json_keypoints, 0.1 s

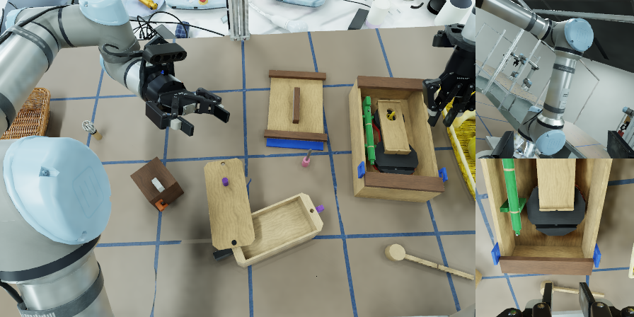R 511 -425 233, -41 5 -91, -9 -100 -2, 30. L 461 57 340, -68 -72 16, -57 65 50, 88. Camera 174 -3 817, 41 3 -91, -3 -100 -4
{"right": {"points": [559.8, -431.5, 342.3, 513.5, -400.3, 233.2, 508.8, -449.9, 232.4]}, "left": {"points": [541.8, 143.4, 321.0, 429.9, 91.7, 366.8, 491.6, 22.1, 312.8]}}

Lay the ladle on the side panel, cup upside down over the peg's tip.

{"right": {"points": [555.4, -431.0, 350.0, 509.3, -400.3, 240.7, 504.7, -449.7, 240.1]}, "left": {"points": [541.9, 143.3, 321.3, 429.9, 91.6, 366.9, 491.8, 22.0, 313.0]}}
